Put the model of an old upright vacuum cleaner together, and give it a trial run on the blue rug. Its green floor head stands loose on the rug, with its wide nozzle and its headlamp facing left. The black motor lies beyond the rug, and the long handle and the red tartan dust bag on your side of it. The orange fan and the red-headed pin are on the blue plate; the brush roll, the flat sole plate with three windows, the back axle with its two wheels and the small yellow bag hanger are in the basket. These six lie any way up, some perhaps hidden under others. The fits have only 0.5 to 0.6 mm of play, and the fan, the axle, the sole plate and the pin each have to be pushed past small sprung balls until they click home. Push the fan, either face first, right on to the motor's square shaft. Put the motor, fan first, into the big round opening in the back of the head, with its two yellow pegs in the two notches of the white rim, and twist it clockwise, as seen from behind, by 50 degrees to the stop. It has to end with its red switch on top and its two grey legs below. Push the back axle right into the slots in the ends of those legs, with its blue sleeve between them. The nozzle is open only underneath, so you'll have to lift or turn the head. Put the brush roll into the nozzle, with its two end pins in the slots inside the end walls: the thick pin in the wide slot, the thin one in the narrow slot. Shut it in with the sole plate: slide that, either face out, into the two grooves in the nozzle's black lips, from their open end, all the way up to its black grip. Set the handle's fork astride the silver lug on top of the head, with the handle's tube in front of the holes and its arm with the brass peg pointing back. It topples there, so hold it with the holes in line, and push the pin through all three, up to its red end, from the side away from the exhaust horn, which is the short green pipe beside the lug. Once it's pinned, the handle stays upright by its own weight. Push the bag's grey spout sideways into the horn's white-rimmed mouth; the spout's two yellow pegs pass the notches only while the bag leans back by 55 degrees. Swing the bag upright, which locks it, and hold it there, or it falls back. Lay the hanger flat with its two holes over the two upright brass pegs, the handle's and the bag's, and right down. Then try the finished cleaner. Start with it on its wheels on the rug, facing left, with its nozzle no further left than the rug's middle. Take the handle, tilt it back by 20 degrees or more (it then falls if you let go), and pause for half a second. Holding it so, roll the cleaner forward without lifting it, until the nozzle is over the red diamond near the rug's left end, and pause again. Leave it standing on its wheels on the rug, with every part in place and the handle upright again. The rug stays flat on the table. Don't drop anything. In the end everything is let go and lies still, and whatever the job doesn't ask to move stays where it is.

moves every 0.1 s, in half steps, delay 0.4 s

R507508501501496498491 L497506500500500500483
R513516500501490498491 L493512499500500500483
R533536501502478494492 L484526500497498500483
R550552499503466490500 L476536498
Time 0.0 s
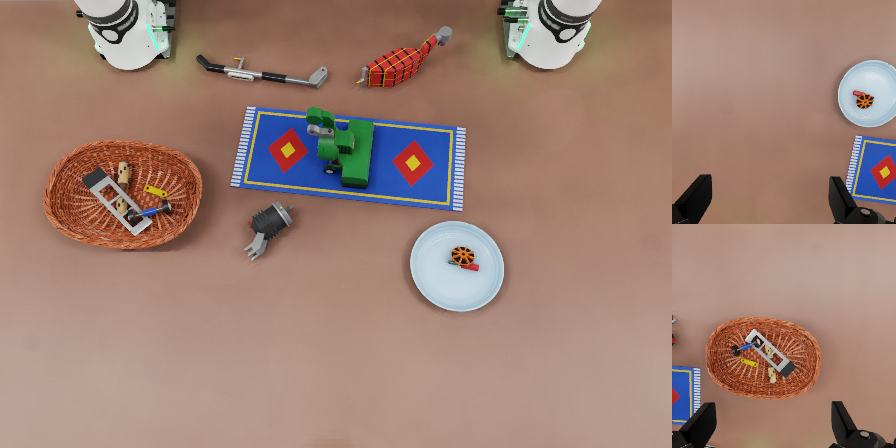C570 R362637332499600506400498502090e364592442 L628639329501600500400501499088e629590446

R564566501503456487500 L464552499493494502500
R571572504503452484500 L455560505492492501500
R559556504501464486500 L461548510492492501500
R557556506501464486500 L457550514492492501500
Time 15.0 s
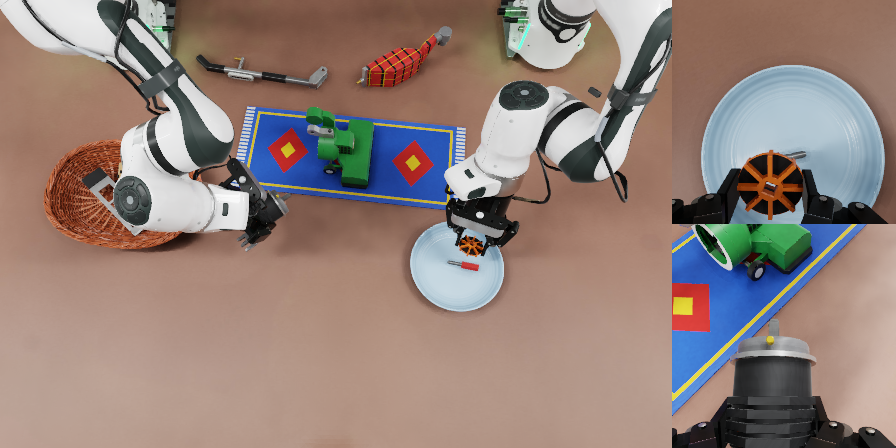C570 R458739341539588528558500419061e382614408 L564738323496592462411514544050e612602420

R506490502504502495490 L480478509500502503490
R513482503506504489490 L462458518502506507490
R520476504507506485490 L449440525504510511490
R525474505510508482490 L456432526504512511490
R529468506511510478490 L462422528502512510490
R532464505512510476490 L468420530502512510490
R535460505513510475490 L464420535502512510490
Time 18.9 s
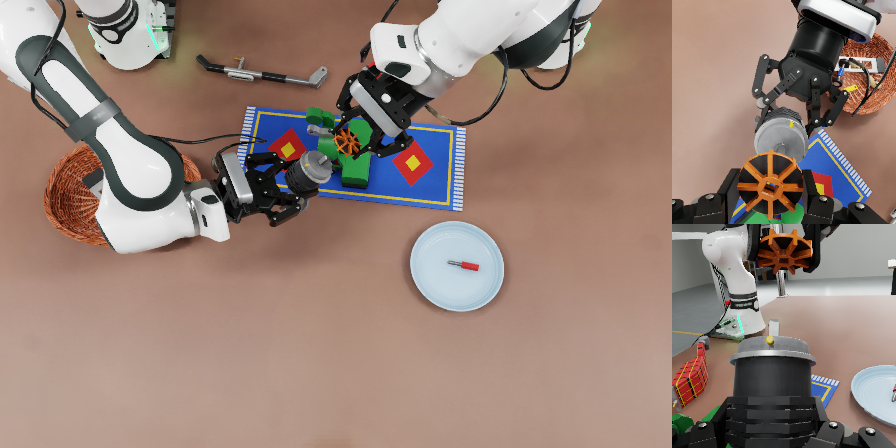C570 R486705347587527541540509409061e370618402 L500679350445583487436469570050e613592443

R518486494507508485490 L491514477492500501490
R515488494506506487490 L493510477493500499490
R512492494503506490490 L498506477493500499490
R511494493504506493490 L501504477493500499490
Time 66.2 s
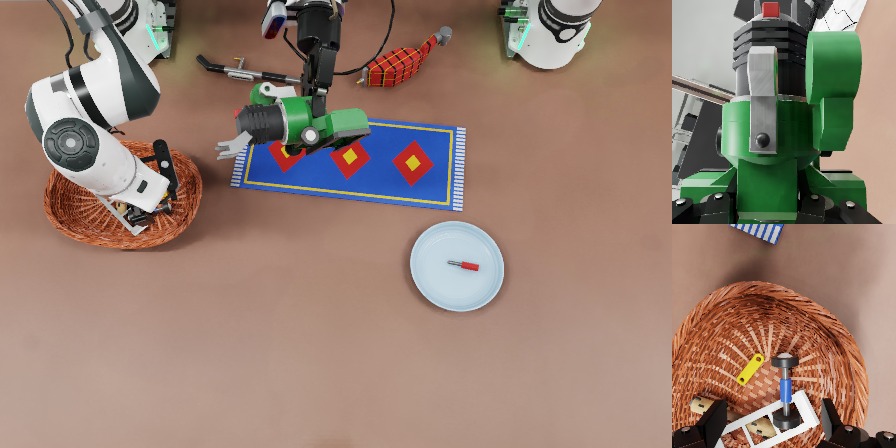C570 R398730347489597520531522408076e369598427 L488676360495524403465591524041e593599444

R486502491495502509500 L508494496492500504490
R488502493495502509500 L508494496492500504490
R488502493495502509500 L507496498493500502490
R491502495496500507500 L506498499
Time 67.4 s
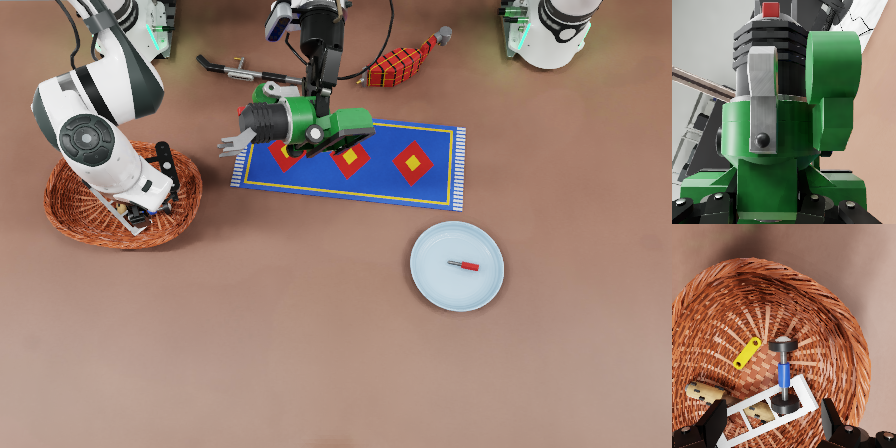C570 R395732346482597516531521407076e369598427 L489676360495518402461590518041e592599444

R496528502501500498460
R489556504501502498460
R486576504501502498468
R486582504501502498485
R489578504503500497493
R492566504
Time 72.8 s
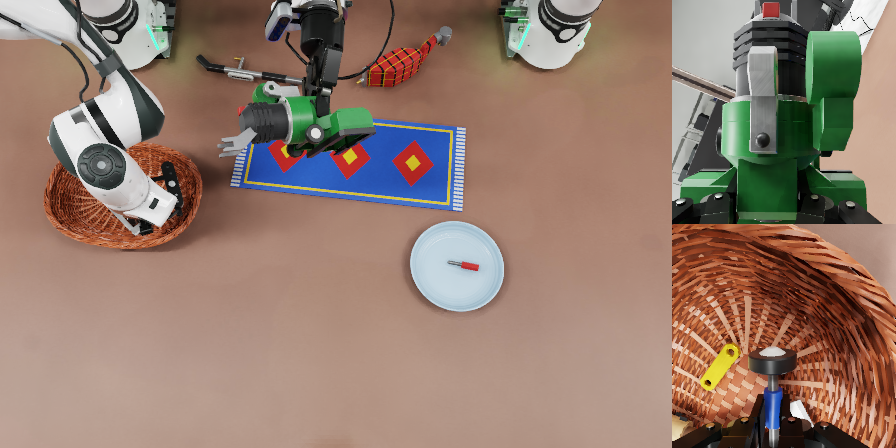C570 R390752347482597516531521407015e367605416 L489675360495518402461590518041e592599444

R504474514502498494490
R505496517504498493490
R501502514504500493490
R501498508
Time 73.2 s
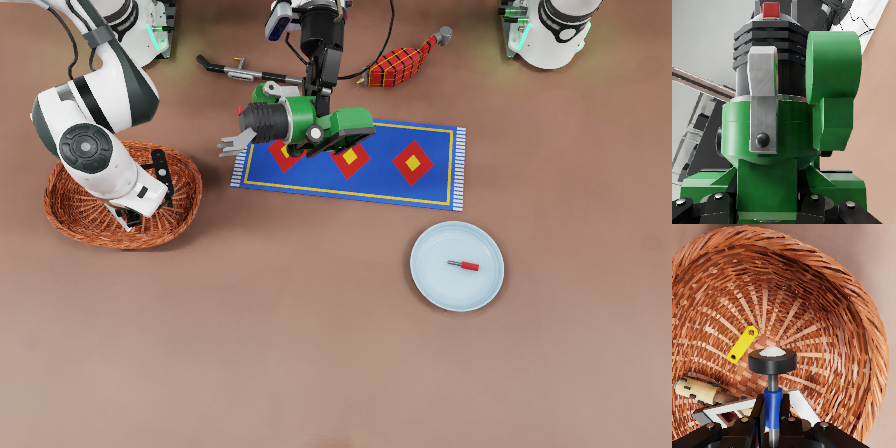C570 R390737346480597515530521407014e368600425 L489675359495518402461590518041e592599444

R502496501
R503494497
R504494498
R504496498
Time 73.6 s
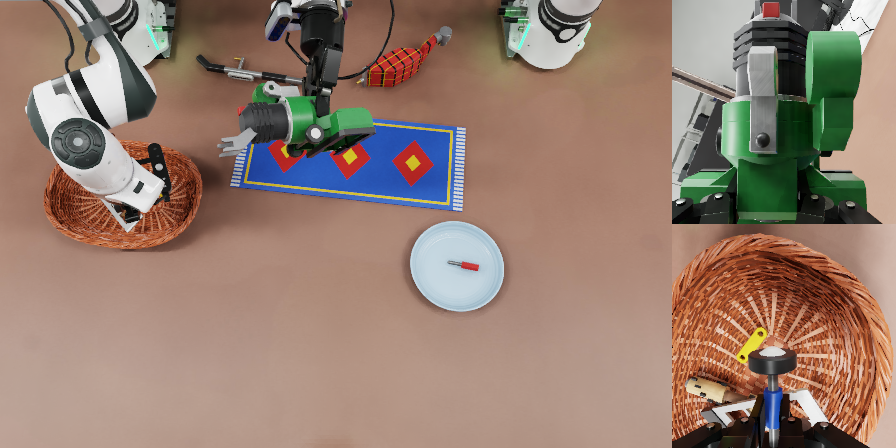C570 R390736348482597517531522407014e368598427 L489675359495518402461590518041e592599444

hold
hold
hold
hold
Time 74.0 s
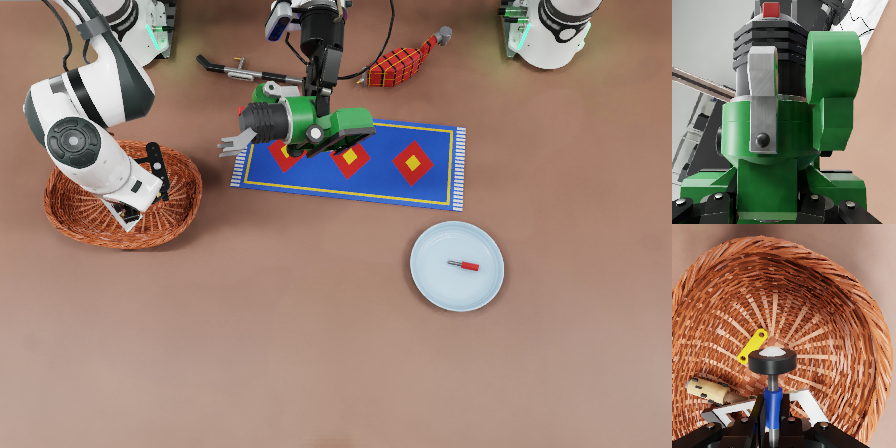C570 R390735348483597517531521407014e368598427 L489675359495518402461590518041e592599444

hold
R507492495500502497490
R513480493498504493490 L500502500499498502490
R529456487493508484490
R538434482489512478490 L501502498499496502490
R531434484490512481490
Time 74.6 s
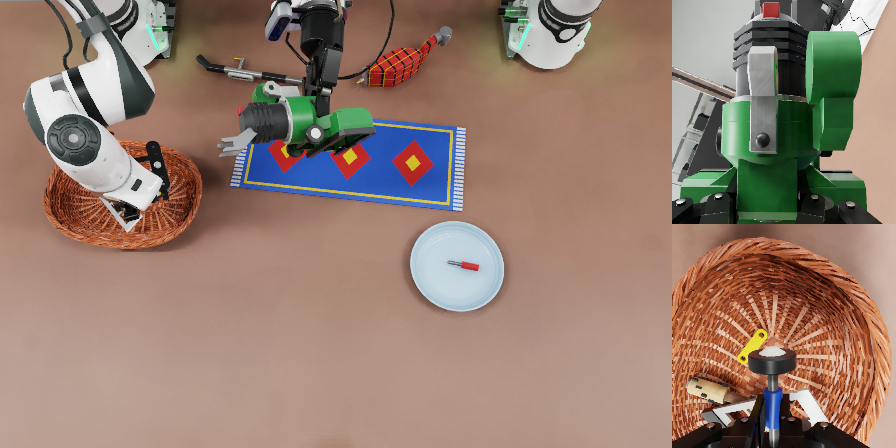C570 R390735348484597516531521407014e368598428 L489675360495518402461590518041e592599444

R531428484488512480490 L500502497497494503490
R537428486489514476490 L498502496497494503490
R537432486489514476490 L497502497499494504490
R537428486490516474490 L491506498499494504490
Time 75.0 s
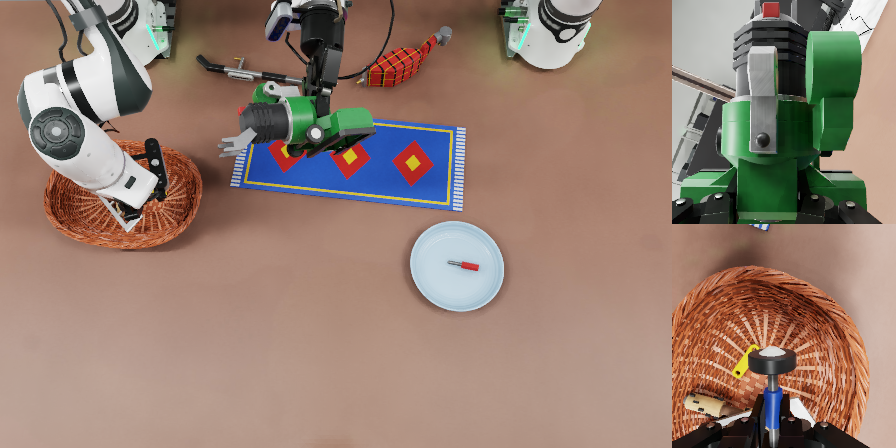C570 R396729346493599514528515405014e369596431 L489676360495518402461590519041e592599444

R540424486490516474490 L490508497498494506490
R538428485492514475490 L488508496498496506490
R538426485492514475490 L487508497498496506490
R541424484493516474490 L487508497499496504490
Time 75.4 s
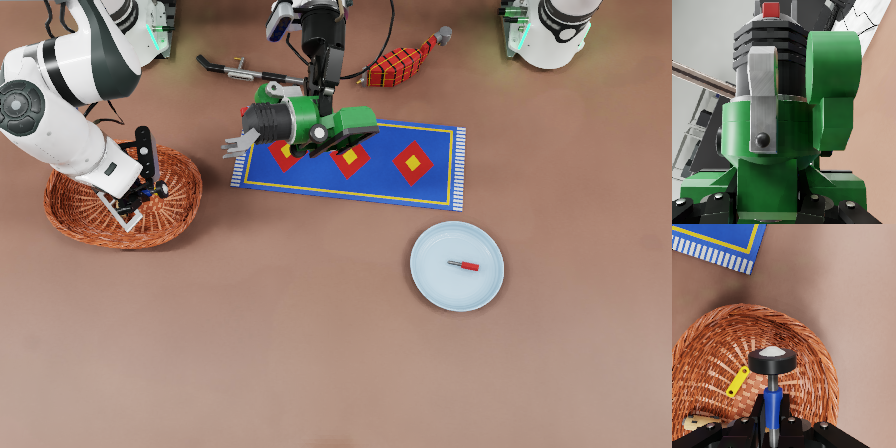C570 R402718344508599508522507403014e370593439 L490675359497518402461590517041e592599444

R538428485494514472490 L488504498499496504490
R540424483494514472490 L488504498499496504490
R541422482496514471490 L490504500499496504490
R540424483497514472490 L493506499
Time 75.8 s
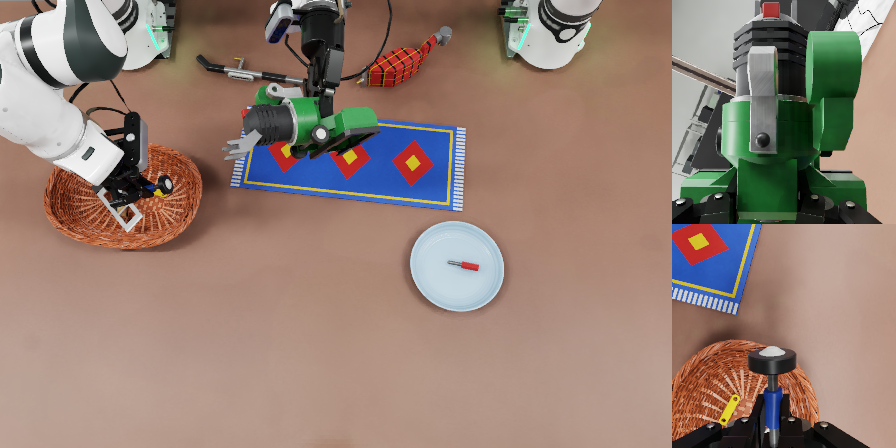C570 R409707341523597502513499401014e371592446 L491676359499517401459590516041e591600444

R542420483498514470490 L496504499499496502490
R546416481500514469490 L500502497499496502490
R545420483500512469490 L503500497
R548418482501512467490 L503500497499496502490
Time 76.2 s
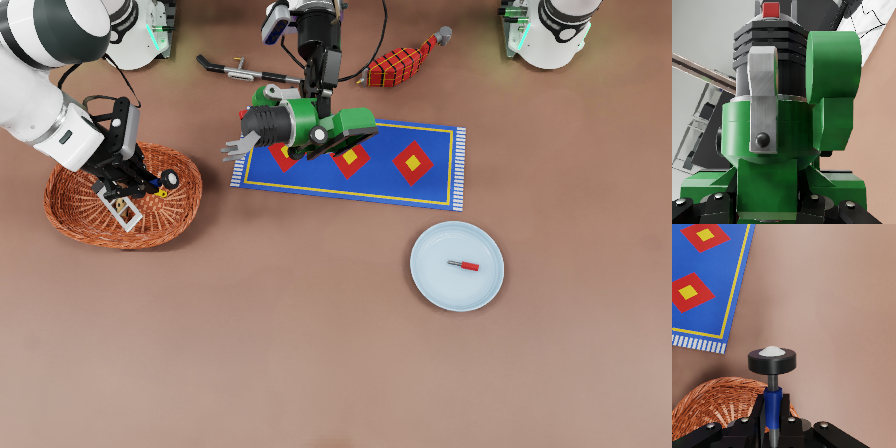C570 R416696338537593495504493400014e371591452 L489676359500517401457589515041e590601443

R551416482501510467490 L503500497
R551420482501510467490 L503500497499496502490
R554418482501510467490
R554416482502510466490 L500502497497496503490
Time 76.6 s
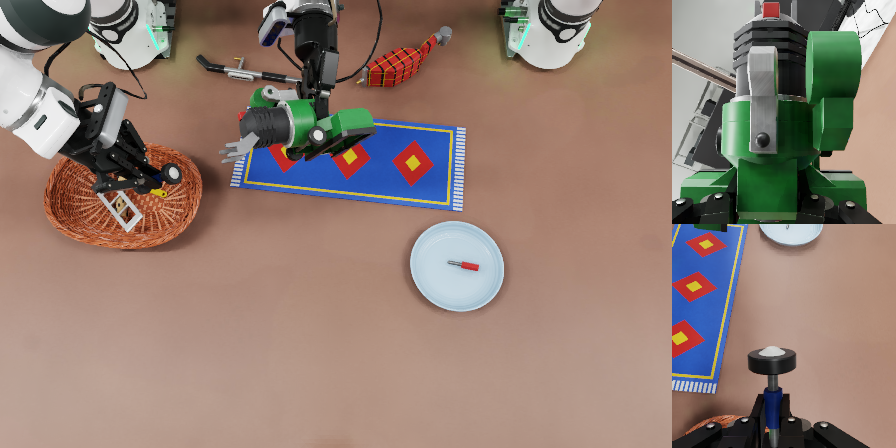C570 R423685336551585488494490401014e372590456 L489677359501516401456589514041e588602442

R550420484502508468490
R552418483502508466490
R558418483502508466490 L498502499500498503490
R553430486502506468490
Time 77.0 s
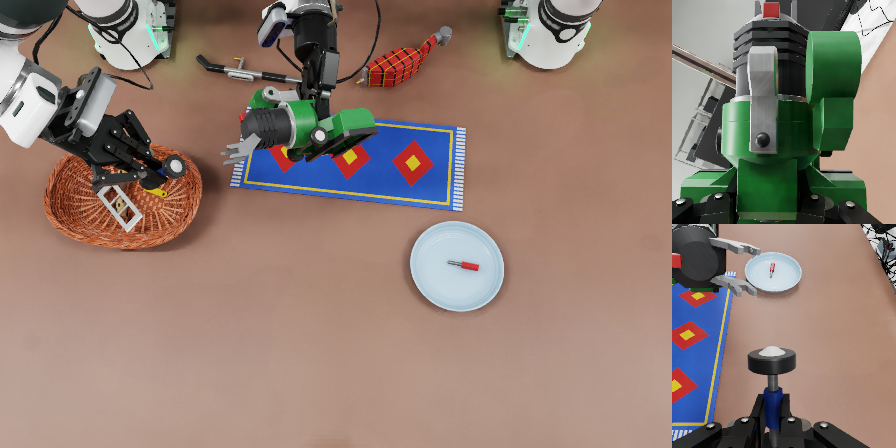C570 R430674333563576483485490402014e372590458 L489676359503516401455589513041e587603442

R558448496503504474490 L501500498500496503490
R560466502504502480490
R553478505503500484490
R547492505502500491490 L500502500499498502490
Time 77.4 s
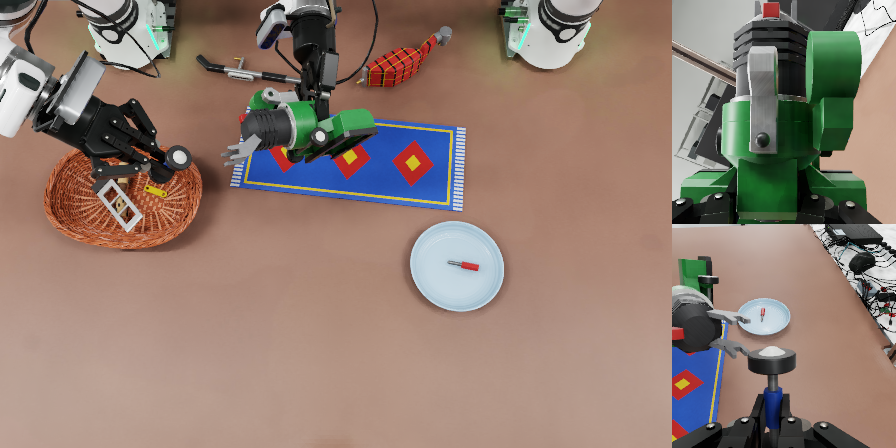C570 R437662330574564478477493403014e372590460 L489677358504515401454588512041e586603442

R539504506
R533512507
R531514507 L498502499
R527514504 L498500499499498502490
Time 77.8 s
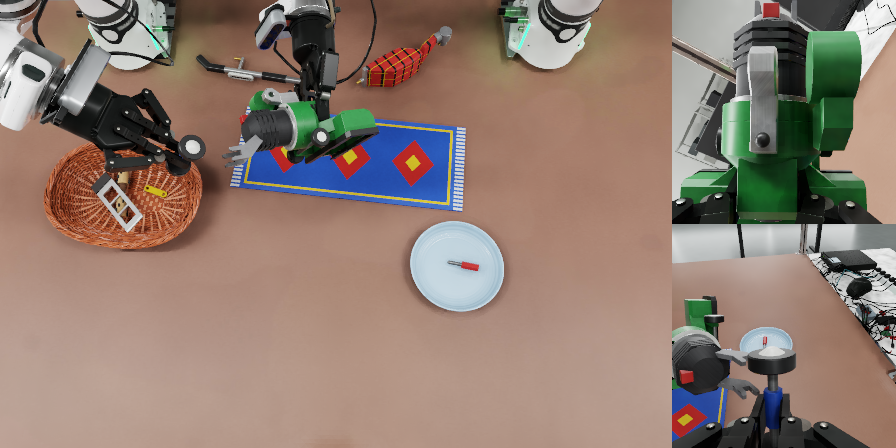C570 R445657331579556477475496403014e372590460 L489677358505515401453588511041e586604442

R525512505
R525510505
R525510505
R522508502
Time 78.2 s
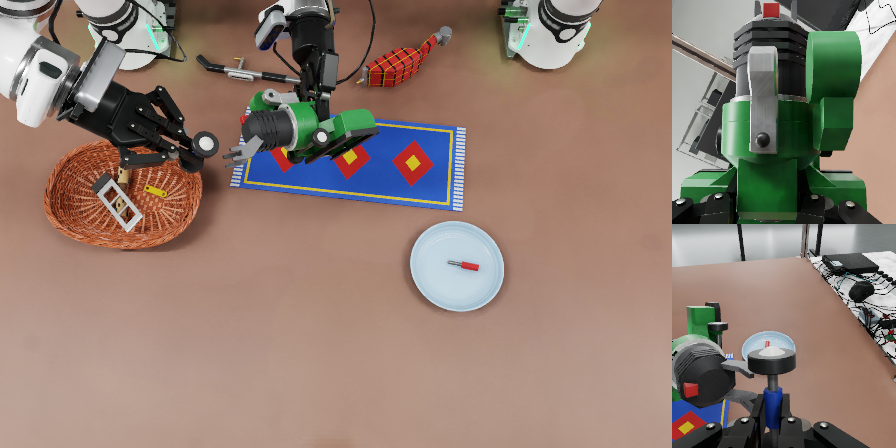C570 R449658333580556477475496403014e372590461 L489677358506515401452587510041e585604442

R517506498
R513504497
R511502496
R509502495
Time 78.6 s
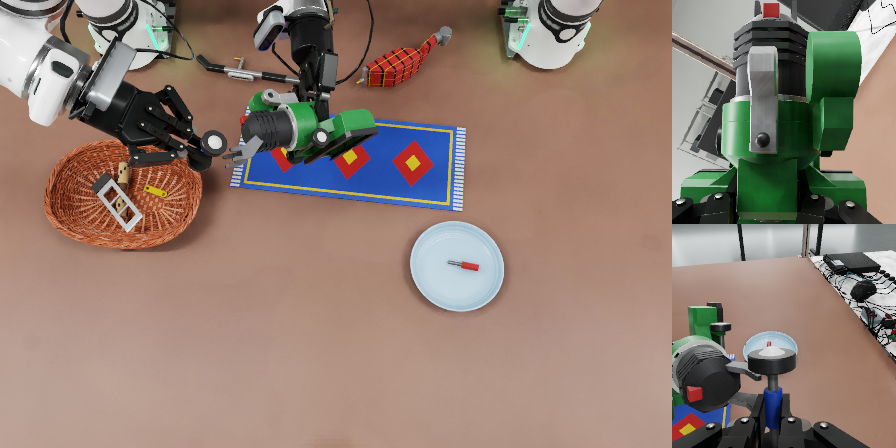C570 R452659334580556477475496403014e373590461 L489677358506514401452587510041e585604441

R509502495
R509502495
R507502495
R505504494
R504502493
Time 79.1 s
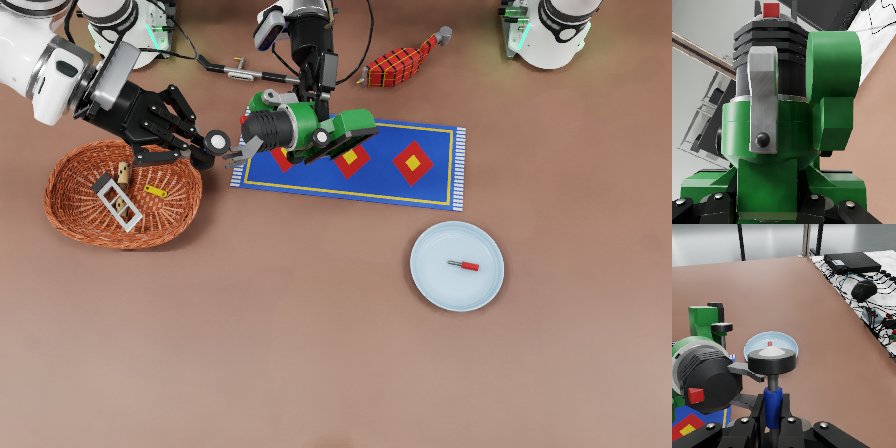C570 R452660334580556477475496403014e373590461 L489677358507514401452587509041e585604441

R502500494
R502498494
R502496494
R501496496
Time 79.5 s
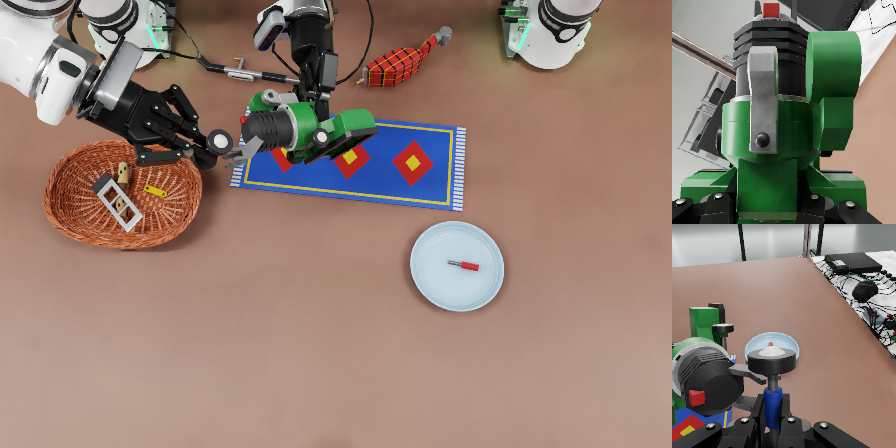C570 R453660334580556477475496403014e373590461 L489677358507514401452587509041e585604441

R500496497
hold
hold
hold
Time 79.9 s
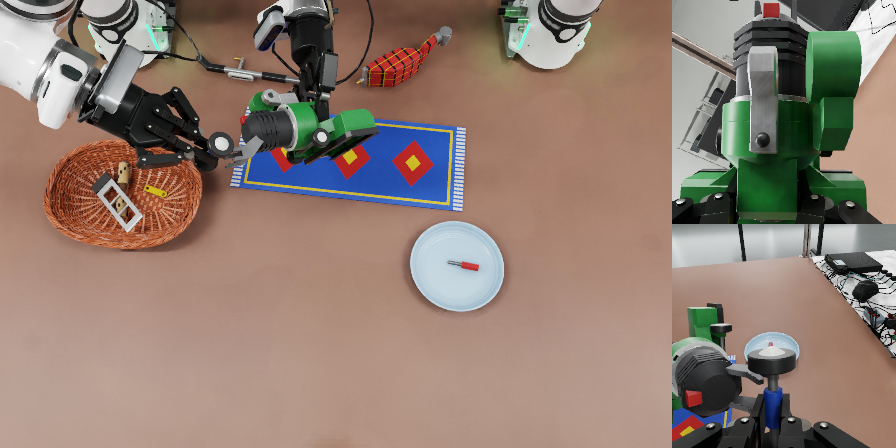C570 R454660334580555477475497403014e373590460 L489677358507514401452587509041e585604441

hold
R500502503
R499504502
R499508502
R497512500
R498516499503500500490
R498518499
R502516501
R503514503
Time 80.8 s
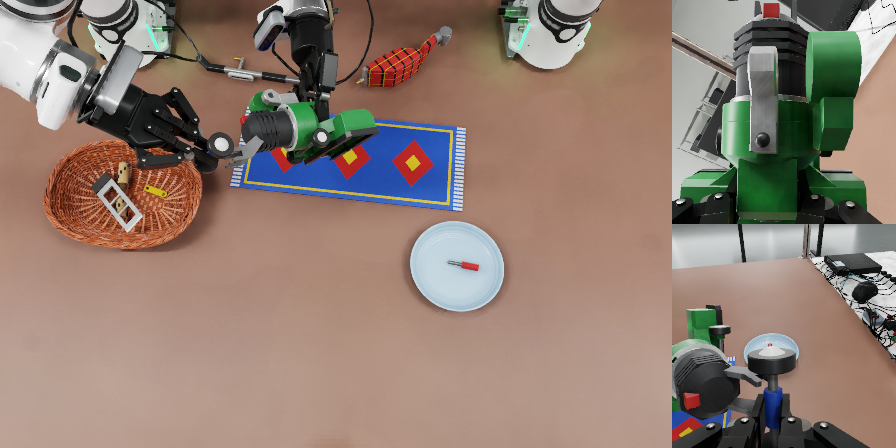C570 R454660333580555477475497403014e373590459 L489677358507514401452587509041e585604441

R505510504
R506508505
R505506504
R503504503
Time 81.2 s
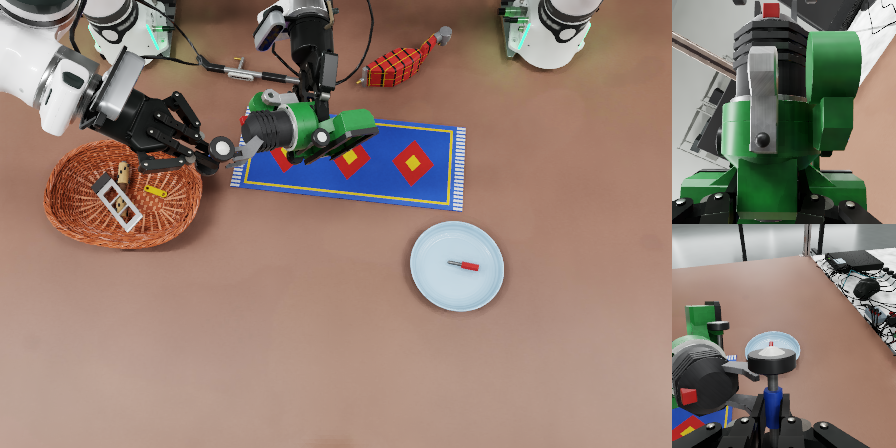C570 R454662333580555478475498403014e373590458 L489677358507514401452587509041e585604441

R500504503
R499504502
R499504502
R499504502
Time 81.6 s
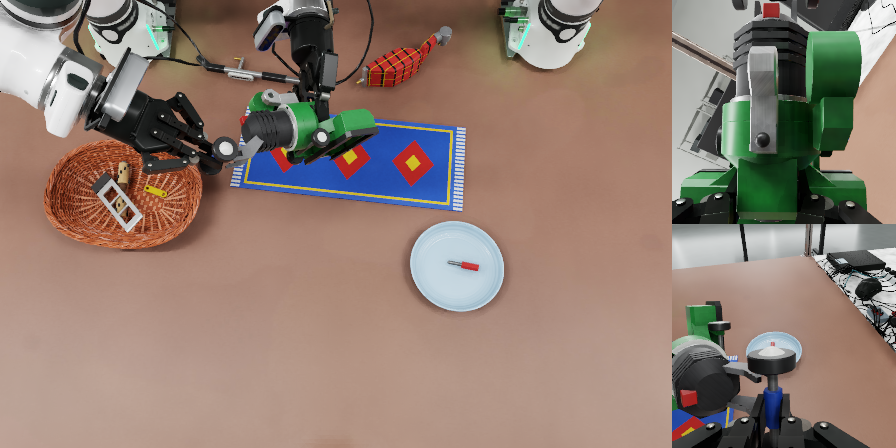C570 R455663333581555479475499403014e373590457 L489677358507514401452587509041e585604441

R499504502
R499506504
R499504504
R499502504
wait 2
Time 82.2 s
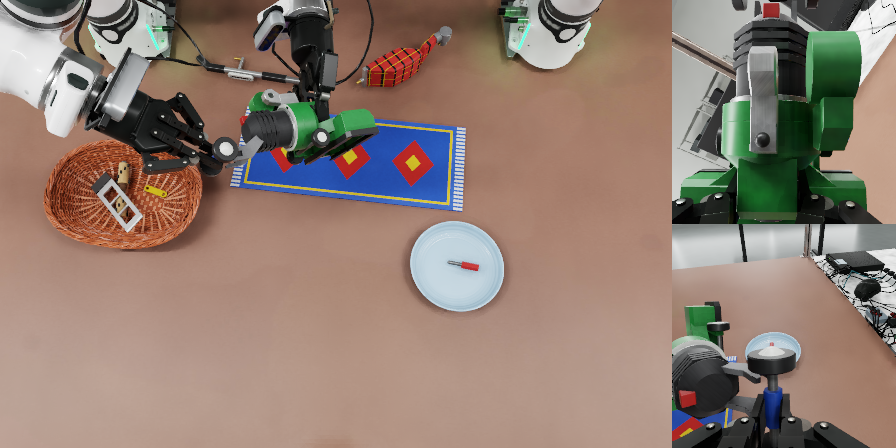C570 R455663333581555478475498403014e373590457 L489677358507514401452587509041e585604441

hold
hold
hold
R499498502
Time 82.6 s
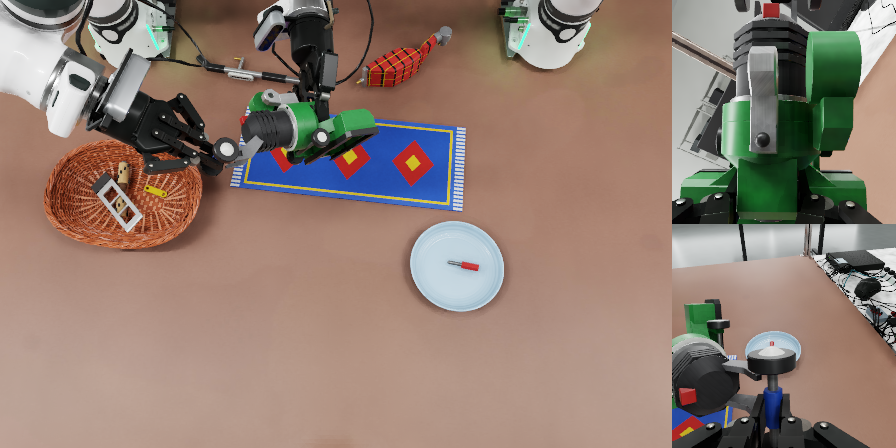C570 R455664334580555478475498403014e373590457 L489677358507514401452587509041e585604441

hold
R500500503
R502502504
R503502503
R505504504
R505504504501500498490
R506504505
R506506505
R506506505
R506504502
R503504503
